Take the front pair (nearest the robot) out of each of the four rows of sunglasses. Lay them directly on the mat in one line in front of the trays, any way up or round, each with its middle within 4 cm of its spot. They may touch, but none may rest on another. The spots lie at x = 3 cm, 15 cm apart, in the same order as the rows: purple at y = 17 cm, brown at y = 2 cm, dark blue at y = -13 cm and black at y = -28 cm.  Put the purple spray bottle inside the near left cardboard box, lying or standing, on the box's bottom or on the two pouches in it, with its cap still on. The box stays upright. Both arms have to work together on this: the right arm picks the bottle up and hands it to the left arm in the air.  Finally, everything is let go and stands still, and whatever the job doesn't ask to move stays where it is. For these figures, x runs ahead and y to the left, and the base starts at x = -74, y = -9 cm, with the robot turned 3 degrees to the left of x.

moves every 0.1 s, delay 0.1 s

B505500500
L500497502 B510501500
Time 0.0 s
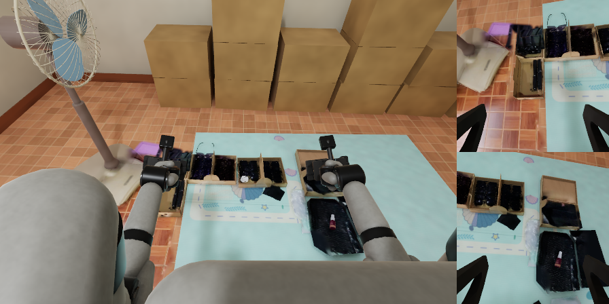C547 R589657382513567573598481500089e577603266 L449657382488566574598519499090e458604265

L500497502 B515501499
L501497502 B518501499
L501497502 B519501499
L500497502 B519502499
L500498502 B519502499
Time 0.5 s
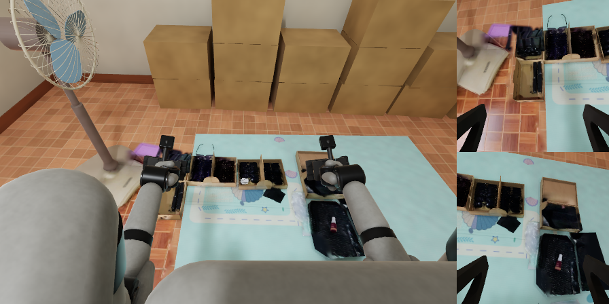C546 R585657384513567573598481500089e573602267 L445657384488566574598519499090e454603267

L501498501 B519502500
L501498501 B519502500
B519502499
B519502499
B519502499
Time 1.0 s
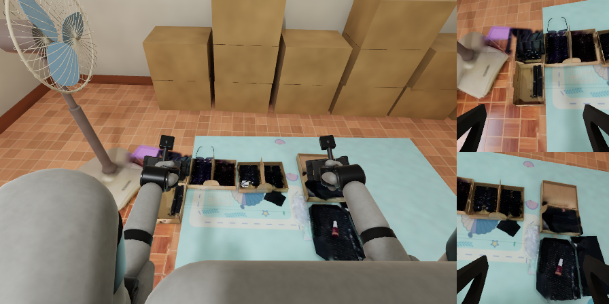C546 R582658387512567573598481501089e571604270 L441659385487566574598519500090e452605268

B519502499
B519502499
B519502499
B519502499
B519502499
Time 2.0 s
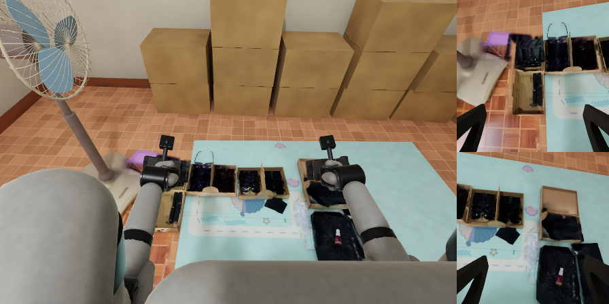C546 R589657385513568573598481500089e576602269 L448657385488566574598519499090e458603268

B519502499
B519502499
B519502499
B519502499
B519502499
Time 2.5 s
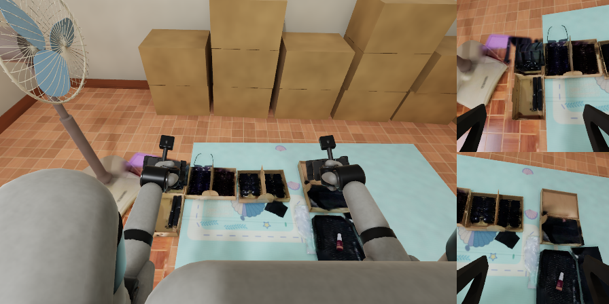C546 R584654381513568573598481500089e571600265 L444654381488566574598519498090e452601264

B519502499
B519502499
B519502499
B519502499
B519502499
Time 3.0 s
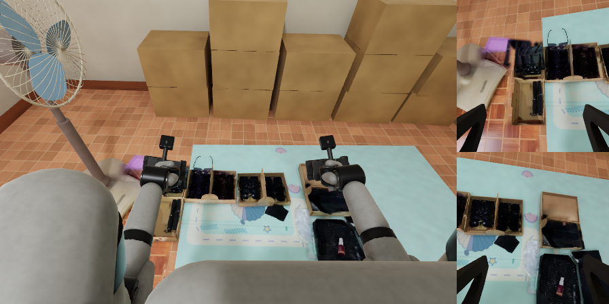C546 R587658383513568573598481501089e575603267 L446658383488566574598519499090e456604266

B519502499
B519502498
B519502499
B519502499
B519502499
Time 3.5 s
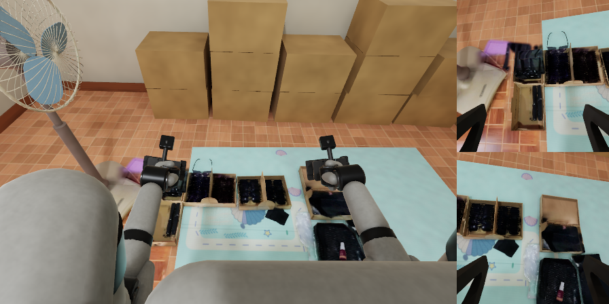C546 R587655387512568573598481502089e576601271 L446655385487566574598519500090e457602268

B519502499
B519502499
B519502499
B519502499
B519502499
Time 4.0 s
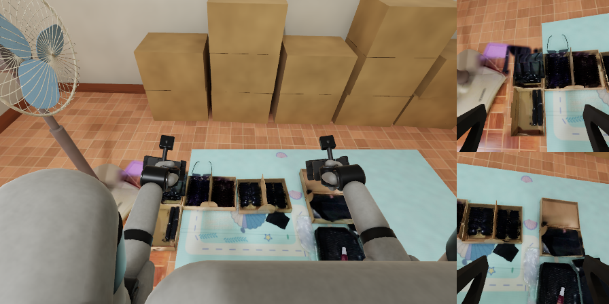C547 R585659384513568573598481500089e572605268 L444659385488566574598519498090e453606268

B519502499
B519502499
B519502499
B519502499
B519502499
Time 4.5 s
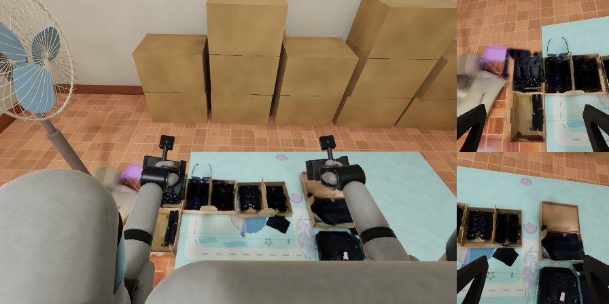C547 R588659381513568573598481500089e576605265 L447659381488566574598519499090e457606264

B519502499
B519502499
B519502499
B519502499
B519502499
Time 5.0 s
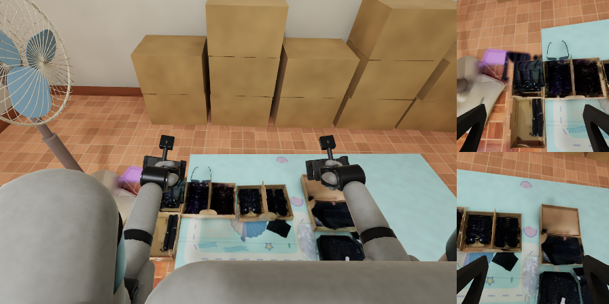C546 R583654386513568573598481500089e571600270 L443654386488566574598519499090e452600269

B519502499
B519502499
B519502499
B519502499
B519503499
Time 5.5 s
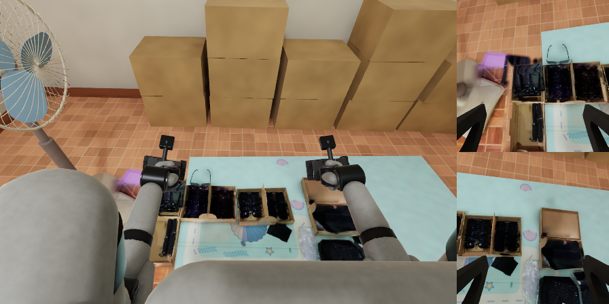C546 R586659386511568573598481503089e576605269 L445659382486566574598519501090e457606266

B519503499
B519502499
B519502499
B519502499
B519502499
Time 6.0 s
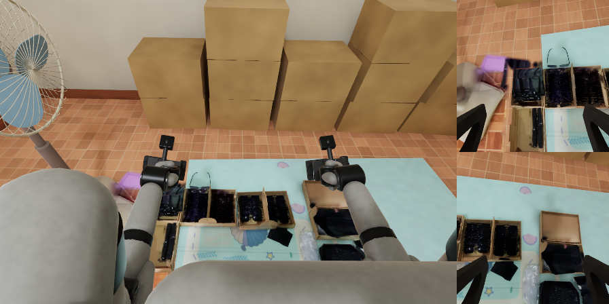C546 R588655386512568573598481502089e577600270 L447655384487566574598519500090e458601268

B519502499
B519502499
B519502499
B519502499
B519502499
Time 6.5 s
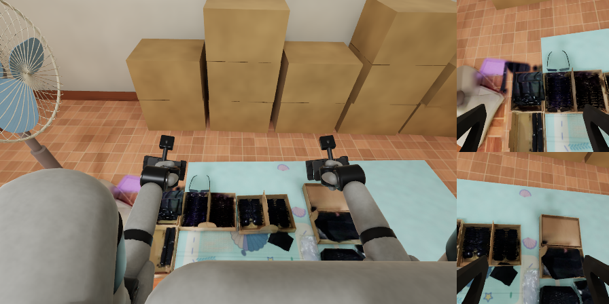C546 R586658386513568573598481501089e574604270 L445658386488566574598519499090e455605269

B519502499
B519502499
B519502499
B519502499
B519502499
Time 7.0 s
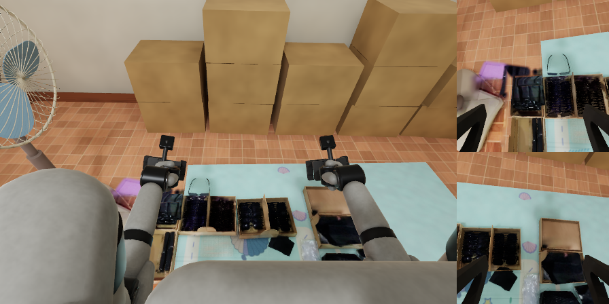C546 R586658383512568573598481501089e574604267 L446658382487566574598519499090e456605265

B519502499
B519502498
B519502499
B519502499
B519502499
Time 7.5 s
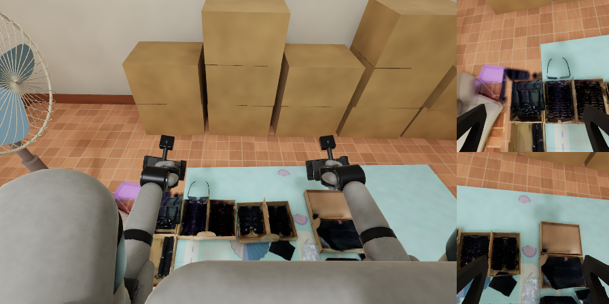C546 R590656384513568573598481500089e577601268 L449656385488566574598519498090e458602268

B519502499
B519502499
B519502499
B519502499
B519502499
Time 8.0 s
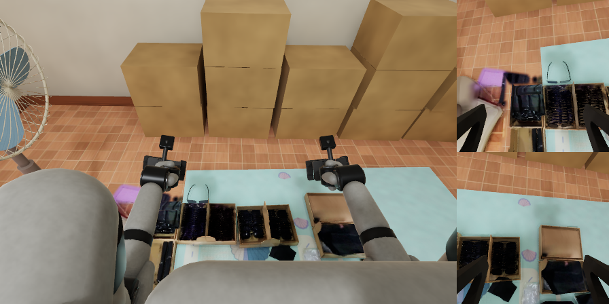C546 R586657385512568573598481501089e574603268 L445657384487566574598519500090e455604267

B519502499
B519502499
B519502499
B519502499
B519502499
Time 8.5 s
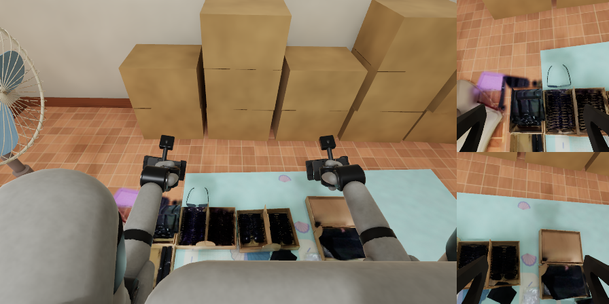C547 R587659384511568573598481502089e577605268 L446659381486566574598519501090e458605265

B519502499
B519502499
B519502499
B519502499
B519502499
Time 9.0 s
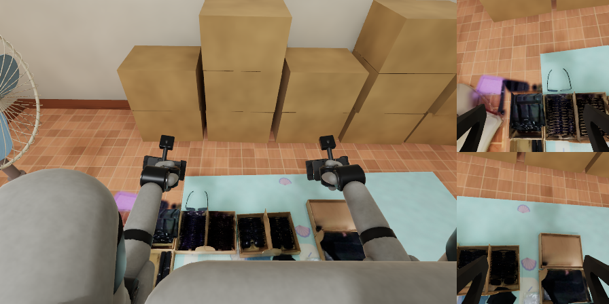C547 R587661387512568573598481501089e576607270 L447661385487566574598519500090e457608269

B519503499
B519503499
B519502499
B519502499
B519502499
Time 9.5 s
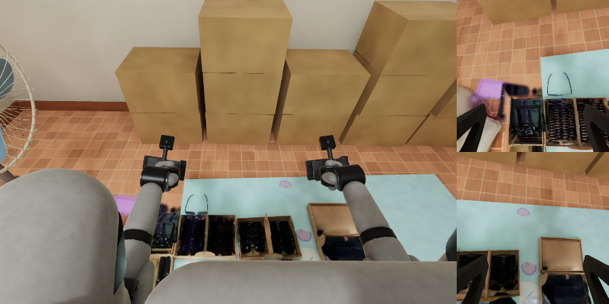C546 R588657384512568573598481501089e577602267 L448657383487566574598519500090e458603266

B519502499
B519502499
B519502499
B514502499
B509501499
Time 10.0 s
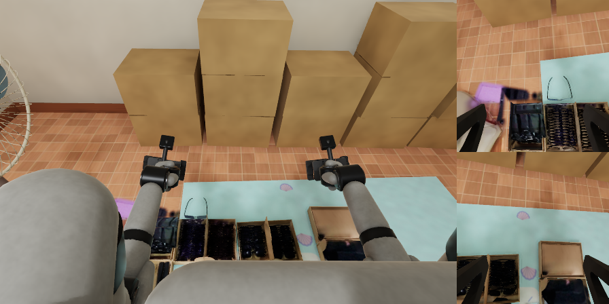C546 R590661381513568573598481500089e578607265 L450661381488566574598519499090e459608264

hold
hold
hold
hold
R499513500499495499494 L505514496498505502494
R497527500497490498494 L510528492495509504494
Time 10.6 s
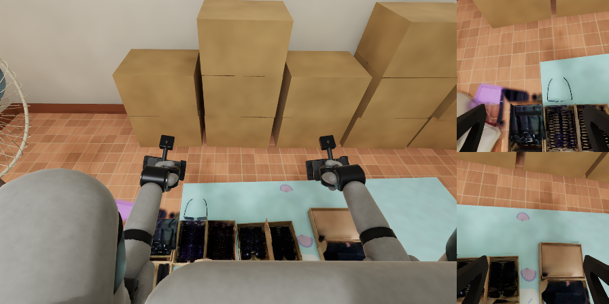C546 R590662381511567573598481502087e578606265 L450661381489566574598520497087e458607264

R498531498496490497500 L510532490494510504500
R499527499497490497493 L508531489494510505493
R498526503498488497493 L509530491495511506493
R499523503498489498500 L509528492495510505500
R499525502497490498494 L508529491495509504494
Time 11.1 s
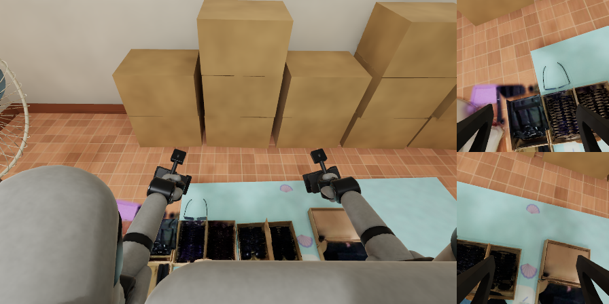C546 R588678379502572570596479520076e579603270 L456676376495572569594526480076e457606265

R495527503497488498494 L509530492495511505493
R492524504497489498500 L510527492495510504500
R491523506498490499493 L511527492495510504494
R491523509499489499493 L514529494496511504494
R490524508499489500500 L512532493496510504500
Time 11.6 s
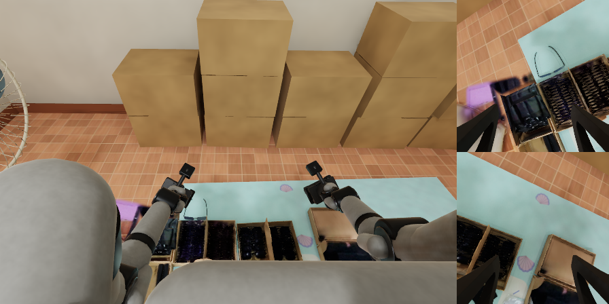C546 R590692379493576564589475539065e576597283 L460689372501578563587530462065e456605269

R484530502497489500495 L507536490495510505494
R488527499498493500494 L502527491496506504494
R494526498498493498500e492525502 L505527493496507504500
R497519501499494499500e493521503 L503517497498505502500
R494513503499497501500 L502513497498503501500
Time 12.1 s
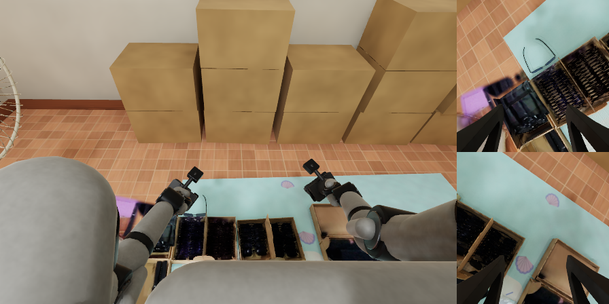C546 R586687387486580559580475554057e571590295 L463686375504581558580532449057e453599275

R493513505500495501500 L500516495497503502500
R495518503499493500500 L506523492496506503500
R496522503499492499494 L508525493496507503494
R500524501498492498494 L505526493496507503494
R502525500498492497494 L503526494496507504494
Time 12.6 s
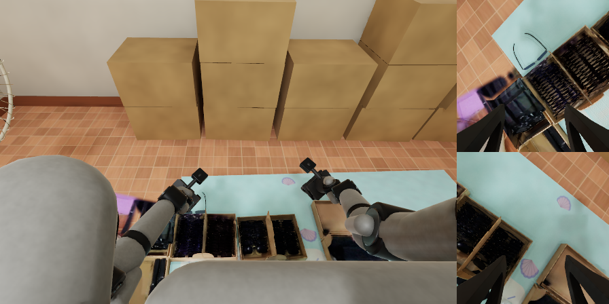C546 R579687382480580556577477560053e567590290 L463686369507584553574532441053e447599271

R501524501498492497500 L503526494497507504500
R499524501498492498495 L504525494497507504495
R500524500498493499500 L504525493496507504500
R500524500498493498495 L504525494496507503500
R500524499498492498500 L503524495497506503500
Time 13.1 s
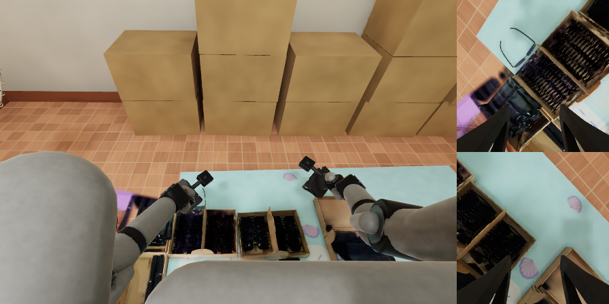C546 R582685380475583550567478570044e572588289 L470683363509588547564531429045e446596269

R499523500498492498500 L503524494497506504495
R501523500498493498500 L504524494497507504495
R500523500498493498500 L504524494497507503500
R500524500498493498500 L502524495497506504500
R500524500498493498500 L502524495496506504500
